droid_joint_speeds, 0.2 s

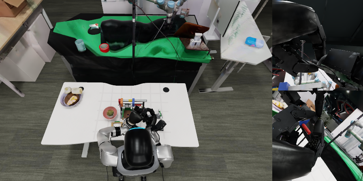R joints 5 -10 24 -14 49 -13 -36, 309 -81 233, 57 52 63, 79 -55 -27, 12, tips -8 79 125, 2 100 124, -44 50 62. L joints -51 24 -86 2 48 48 64, 314 -70 241, 81 -54 -24, 20 63 -75, 11, tips -14 -78 124, -12 -99 123, -52 -47 58. Camera -146 11 1138, 57 -3 -82, -7 -100 -1

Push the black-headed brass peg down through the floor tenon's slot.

[0.01, -0.04, 0.00, -0.03, 0.03, 0.03, -0.01, 1.00, 0.000, 0.000, 0.000, 0.000, 0.000, 0.000, 0.000, 0.000, 0.000, 0.00, 0.00, 0.00, 0.00, 0.00, 0.00, 0.00, 1.00, 0.000, 0.000, 0.000, 0.000, 0.000, 0.000, 0.000, 0.000, 0.000]
